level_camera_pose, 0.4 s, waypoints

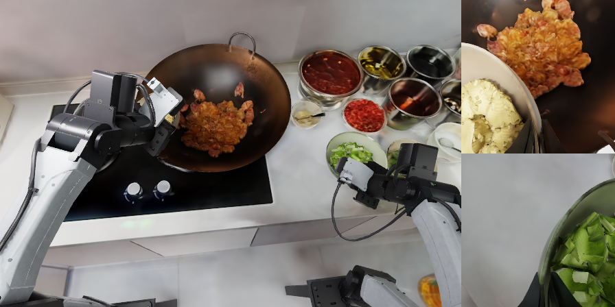R 315 663 257, -31 83 47, 42 -33 85, 6. L -143 518 332, 37 76 53, 74 10 -66, 7. Camera 783, 0 89 46, 100 0 0
R579666314469583547542467585006 L464629333537576553574510434007

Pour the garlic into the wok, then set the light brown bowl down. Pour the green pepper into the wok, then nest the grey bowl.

R579666314469583547542467585000 L476626341541570558581500442000
